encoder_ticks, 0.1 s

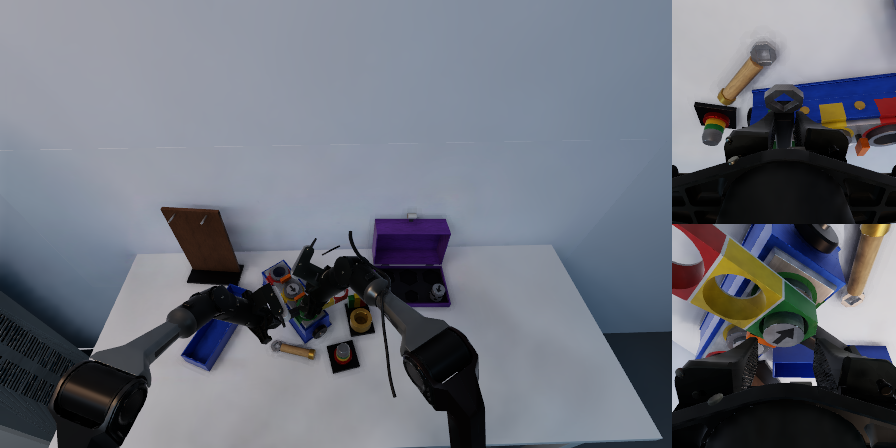R joints 29 116 -91 29 49 -56, 386 11 132, 17 50 -85, -94 34 1, 43. L joints -18 100 -61 -38 38 71, 344 96 102, 23 -44 -87, 89 45 0, 18. Camera -60 -53 916, 67 -2 -74, -3 -100 0
2381,3370,1010,2375,2605,1416,43,1846,3189,1354,1618,2477,2858,18

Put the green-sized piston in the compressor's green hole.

2380,3364,1012,2377,2601,1415,44,1846,3189,1354,1618,2477,2858,0
